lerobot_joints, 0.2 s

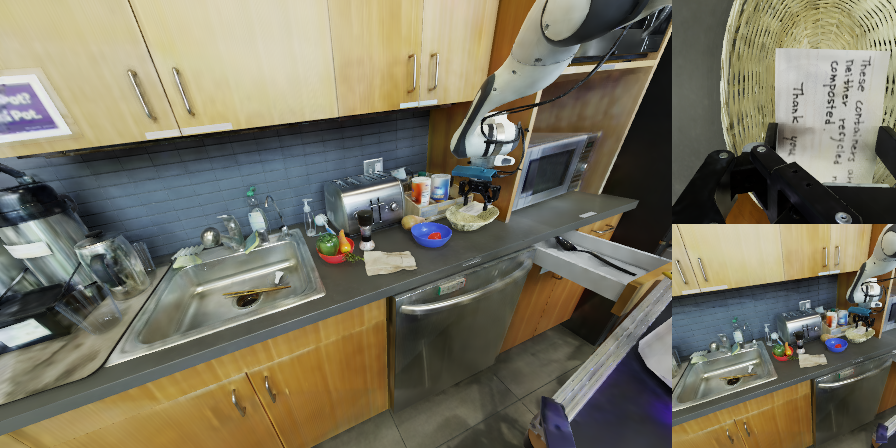R joints 5 35 -33 -112 28 141 40, 550 -284 226, 2 -1 -100, 100 7 2, 73. Camera 75 560 600, 82 -37 -43, -46 -88 -12
{"j1.pos": 4.9, "j2.pos": 34.7, "j3.pos": -33.4, "j4.pos": -112.4, "j5.pos": 28.3, "j6.pos": 140.5, "j7.pos": 40.2, "grip.pos": 84}

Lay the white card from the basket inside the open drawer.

{"j1.pos": 12.3, "j2.pos": 19.1, "j3.pos": -41.7, "j4.pos": -131.1, "j5.pos": 21.3, "j6.pos": 143.6, "j7.pos": 44.7, "grip.pos": 38}
